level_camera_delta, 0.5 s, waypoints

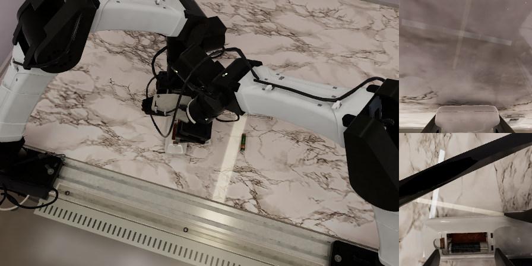R -25 660 296, -43 90 1, 10 3 99, 56. L -32 687 356, -2 89 -46, 100 0 -5, 51. Camera 701, 2 92 40, 100 -2 0

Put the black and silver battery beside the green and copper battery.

R499511501502497502501 L498505501502502501479
